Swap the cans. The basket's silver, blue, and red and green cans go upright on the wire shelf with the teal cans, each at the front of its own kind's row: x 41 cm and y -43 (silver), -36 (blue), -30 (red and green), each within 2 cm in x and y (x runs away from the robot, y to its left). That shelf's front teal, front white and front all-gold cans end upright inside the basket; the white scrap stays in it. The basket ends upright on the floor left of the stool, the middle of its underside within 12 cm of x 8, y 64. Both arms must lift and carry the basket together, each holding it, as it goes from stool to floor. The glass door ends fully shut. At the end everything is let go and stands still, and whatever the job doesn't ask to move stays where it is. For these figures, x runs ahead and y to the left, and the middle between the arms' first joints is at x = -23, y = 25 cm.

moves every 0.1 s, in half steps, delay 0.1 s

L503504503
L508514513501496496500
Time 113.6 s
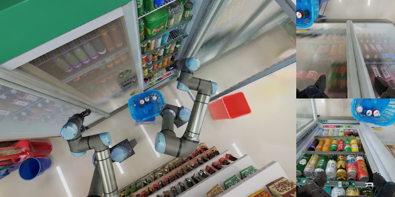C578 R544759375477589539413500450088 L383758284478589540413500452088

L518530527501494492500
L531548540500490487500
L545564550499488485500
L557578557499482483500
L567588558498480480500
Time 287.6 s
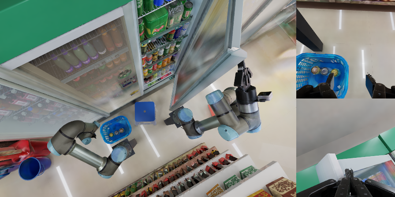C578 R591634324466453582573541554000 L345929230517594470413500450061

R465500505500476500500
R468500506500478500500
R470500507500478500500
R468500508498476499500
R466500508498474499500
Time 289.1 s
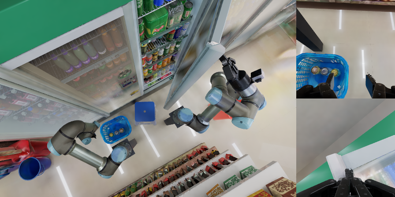C578 R571634330429455554537542583000 L345929230517594470413500450061

R469500511500486500500
R469500511498488499500
R468500508499488497500
R469498511499488497500
R467500510501490498500
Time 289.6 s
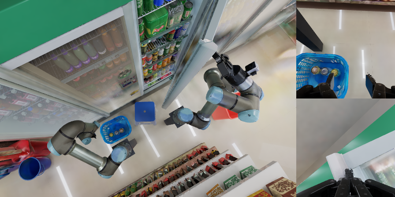C578 R564635333423456546528542586000 L345929230517594470413500450061

R467498510500490500500
R468500508501490498500
R470498509499490497500
R472500510497492495500
R471500512497494495500
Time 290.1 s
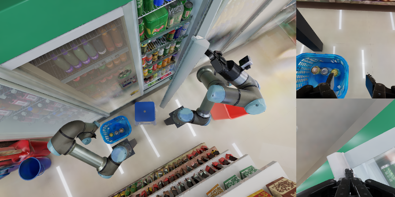C578 R557635335419458540521542588000 L345929230517594470413500450061

R471500512497494495500
R468500513499494496500
R471498512499496497500
R469500511499496496500
R471500512497496495500
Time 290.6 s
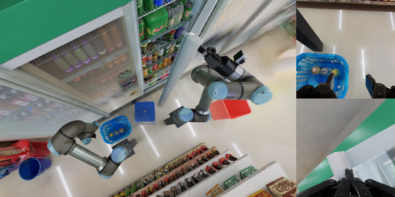C578 R550635338415461537519543588000 L345929230517594470413500450061

R470500513497494495500
R472500514497496495500
R472500514497496495500
R472500514497498495500
R472500514499496496500
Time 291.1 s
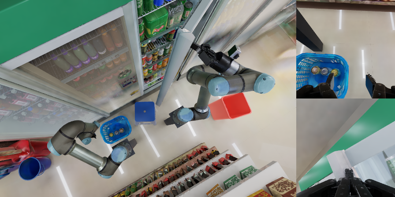C578 R544635342413466535518544588000 L345929230517594470413500450061

R472500514499496496500
R472500514497496495500
R472500514497496495500
R474500515
R475500517
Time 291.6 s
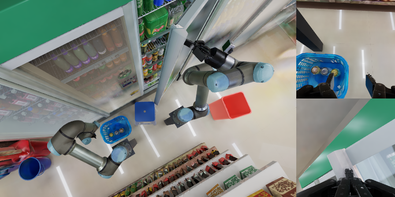C578 R537635345410470532517545588000 L345929230517594470413500450061

R474500517499500497500
R473500518
R473500518
R475498517501498498500
R475500519
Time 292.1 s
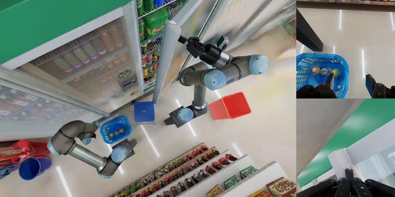C578 R531635349410471532517545588000 L345929230517594470413500450061

R475500519499498497500
R475500519
R474502521
R474500521
R474500523
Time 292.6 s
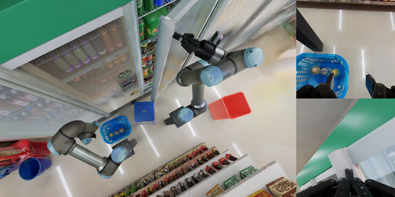C578 R526635354409472531516545588000 L345929230517594470413500450061

R474500523
R476500522
R474500521500502500500
R476500522
R476502522
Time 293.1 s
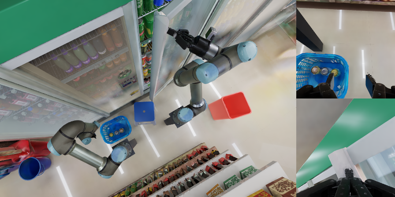C578 R520635359409472532517545588000 L345929230517594470413500450061

R477502524
R477500524500502500500
R475500524
R477500524
R475500524500502500500
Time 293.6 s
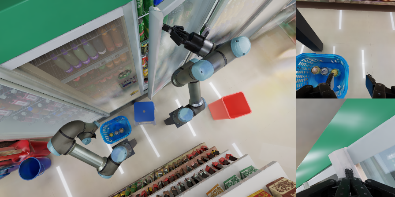C578 R515635364410472533518545587000 L345929230517594470413500450061

R477500526
R478500522
R479500525500502500500
R480500523500504500500
R479500527
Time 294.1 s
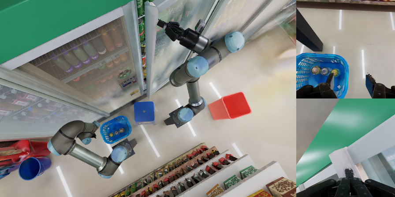C578 R510635369410472534519545587000 L345929230517594470413500450061

R479502525501504503500
R480502523
R483500520
R486500518500502500500
R486500517
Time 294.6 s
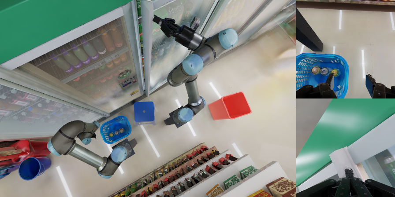C578 R505635374411471536520545587000 L345929230517594470413500450061

R489500515
R489500513500502500500
R492500512
R492500510
R492500510500502500500
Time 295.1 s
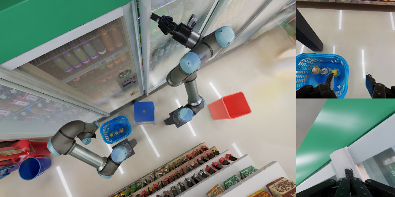C578 R503635377412471537522545587000 L345929230517594470413500450061

R492500510
R492500510
R493502508500502500500
R496502507
R496502507
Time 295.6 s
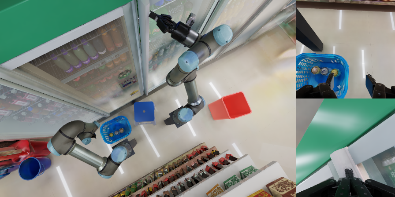C578 R501635379412471538523545586000 L345929230517594470413500450061

R496500507
R496500507
R498500506500502500500
R499500504
R498500506
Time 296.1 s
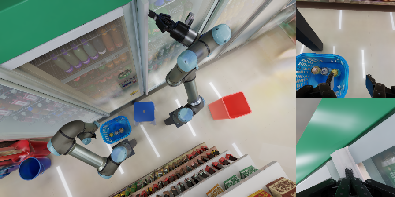C578 R501635380413471539523545586000 L345929230517594470413500450061

R496500505
R496500505
R496500505
R498500506499502502500
R496500505
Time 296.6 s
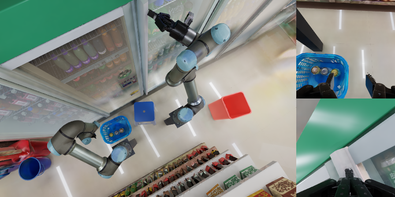C578 R500635381413471539524545586000 L345929230517594470413500450061

R496500505
hold
hold
hold
hold
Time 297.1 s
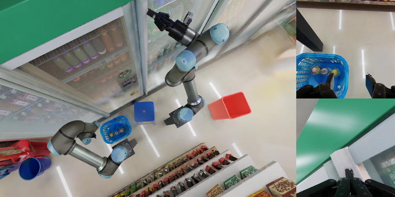C578 R499635382413470540524545586000 L345929230517594470413500450061

hold
R499500502
R499500504
R499500504
R499500504
R499500504502502501500
hold
R499500502
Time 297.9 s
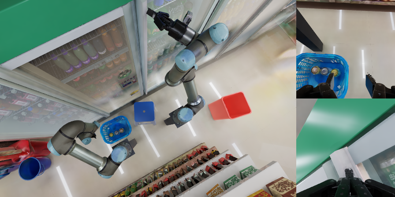C578 R499635382414470540524545586000 L345929230517594470413500450061

R497502501
hold
R497502503
hold
R497498503
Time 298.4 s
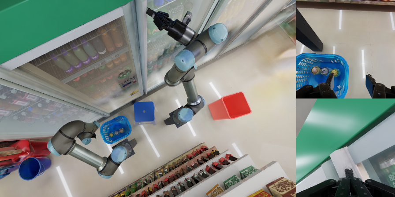C578 R499635383414469540525545586000 L345929230517594470413500450061

hold
R499500504
R500498500
R500498500500502500500
R499498502
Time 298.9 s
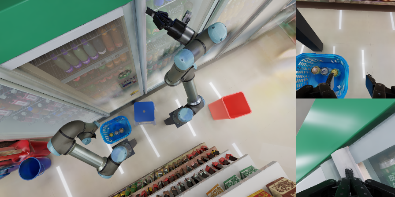C578 R498635384414470541525545586000 L345929230517594470413500450061

R500498500
hold
R500498500
R499498502
hold
R499498502
R500500500
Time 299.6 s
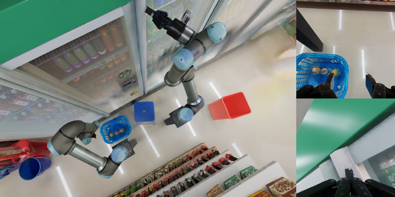C578 R498635384414470541525545586000 L345929230517594470413500450061

hold
hold
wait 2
R514488488
R531476476
R556454457
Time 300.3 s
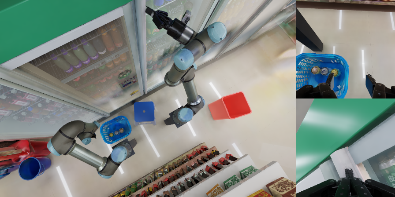C578 R499634383414470541525545586000 L345929230517594470413500450061

R570442447
R569442449500500500540
R561450455500500500540
R536472474500500500540
R517486487502500501540
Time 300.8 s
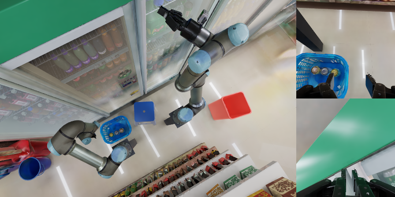C578 R512623374414470541526545586020 L345929230517594470413500450061

R501498498501500503540
R500500500500500500540
R500500500500500500536
R503500499500500500523
R503496497502500501510
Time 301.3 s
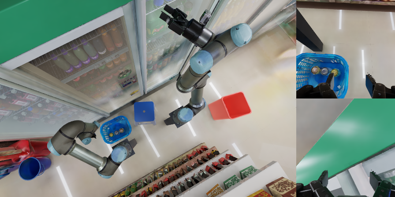C578 R512623373414470541525545586083 L345929230517594470413500450061

hold
hold
R505496497
R505496497
R503498497
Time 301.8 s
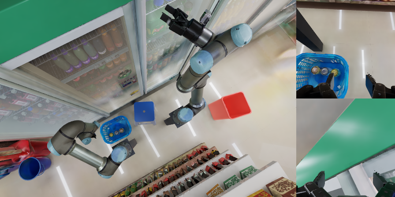C578 R512623373414470541525544586088 L345929230517594470413500450061

hold
hold
hold
hold
hold
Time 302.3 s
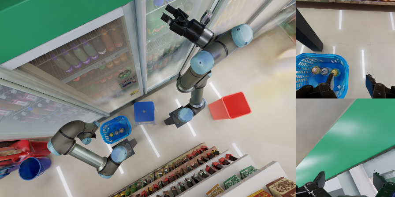C578 R513622373414470541525544586088 L345929230517594470413500450061

hold
hold
hold
hold
hold
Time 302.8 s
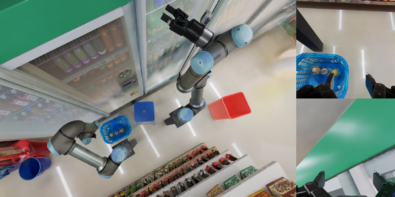C578 R513622373414470541525544586088 L345929230517594470413500450061

hold
hold
hold
hold
hold
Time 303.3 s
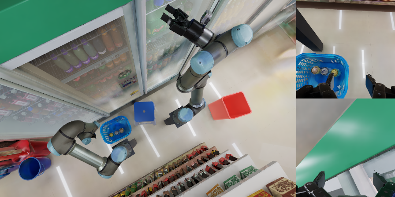C578 R513622373414470541525544586088 L345929230517594470413500450061

done
